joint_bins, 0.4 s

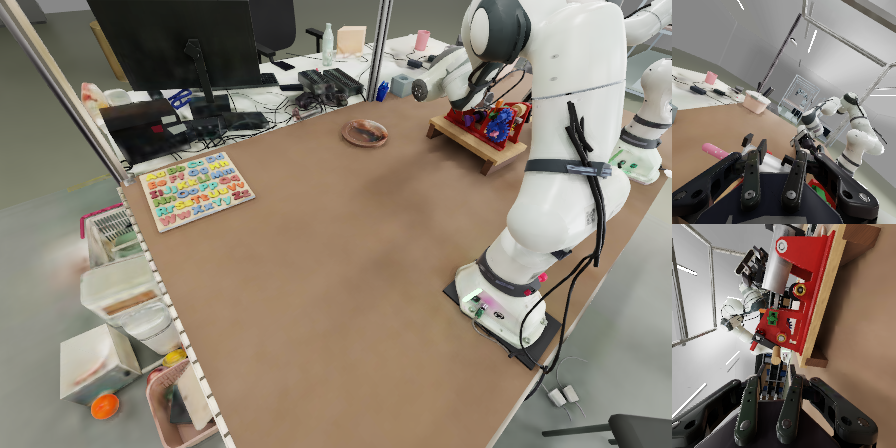R joints 102 -50 -112 -153 51 129 -74, 309 -266 151, -14 99 -5, 20 -2 -98, 41. L joints -7 34 -30 -105 -106 128 113, 533 -47 272, 4 -100 -5, -84 -6 53, 48. Camera 4 1086 669, 47 -45 -76, -62 -78 7

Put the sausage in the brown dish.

128 129 128 128 129 128 128 117 124 134 132 145 147 140 53 138
